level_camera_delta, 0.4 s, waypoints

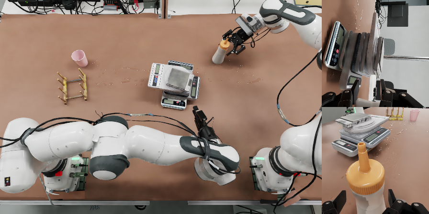R 368 936 720, -74 55 -39, -45 3 89, 74. L 171 894 328, -30 13 94, -5 -99 12, 39. Camera 1036, 0 93 36, 100 0 0

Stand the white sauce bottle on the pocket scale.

R494494500501501503485 L498494477492497500501
